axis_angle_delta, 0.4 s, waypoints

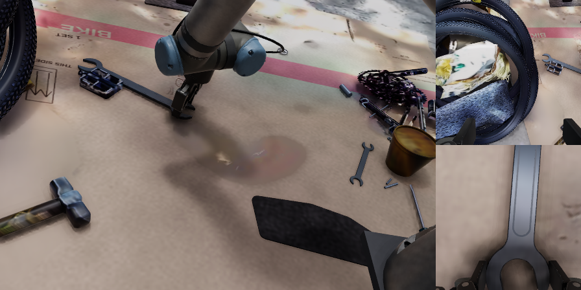R 662 -81 23, 6 15 -99, 94 -35 0, 66. L 368 441 749, 48 -1 -88, -1 -100 0, 87. Camera -237 -61 708, 75 -11 -66, 3 -98 20

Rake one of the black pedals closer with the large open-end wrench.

right position: -0.5 0.0 0.0; rotation: 0.14 -0.05 0.99 0.2; gripper: 2.6
left gripper: 8.7
